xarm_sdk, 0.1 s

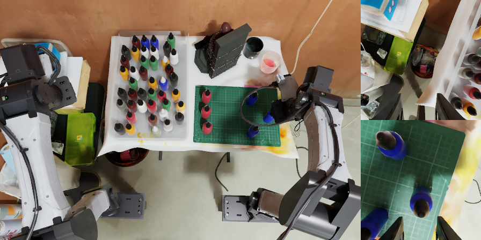R 299 -291 111, 31 9 -95, 27 -96 -1, 31. L 272 331 262, 42 20 -89, 39 -92 -2, 31. Camera 4 7 897, 31 1 -95, 3 -100 0
right.set_servo_cartesian([299.4, -291.5, 111.4, -179.5, -18.6, 15.5])
right.set_gripper_position(265)
left.set_servo_cartesian([272.1, 331.4, 261.9, -178.5, -27.6, 22.5])
left.set_gripper_position(267)

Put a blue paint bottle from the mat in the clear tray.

right.set_gripper_position(257)
left.set_servo_cartesian([267.8, 337.2, 272.8, -179.9, -28.7, 23.2])
left.set_gripper_position(261)
